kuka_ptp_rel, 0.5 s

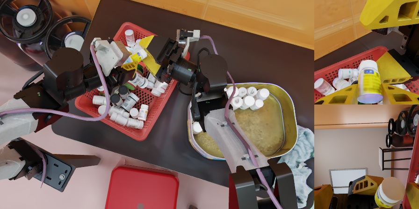R joints 38 130 83 45 -49 90, 386 144 183, 5 100 -1, -2 -1 -100, 80. L joints -16 72 31 19 12 4, 354 170 169, 81 -46 -37, -49 -87 2, 24. Camera 164 8 768, 19 8 -98, 44 -90 1

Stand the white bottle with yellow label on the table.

R: PTP_REL {A1 0.37, A2 0.66, A3 1.29, A4 -0.57, A5 0.35, A6 0.01}
R: GRIP(78.9)
L: PTP_REL {A1 0.17, A2 0.19, A3 0.22, A4 -0.15, A5 0.39, A6 0.22}
L: GRIP(18.7)
